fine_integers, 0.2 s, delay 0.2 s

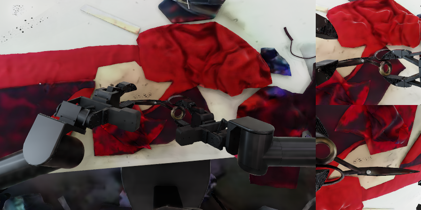R 311 -22 102, 35 50 -79, 92 -3 39, 59. L 356 142 220, 29 -42 -86, -91 15 -38, 40. Camera 261 57 1010, 8 0 -100, 0 -100 0
31076,-2218,10221,-19666,-21222,-9811,5885,35606,14191,22021,18585,-23576,8168,4008

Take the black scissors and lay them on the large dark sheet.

34767,4130,13359,-18664,-21933,-10236,1869,35611,14189,22025,18616,-23571,8147,4104
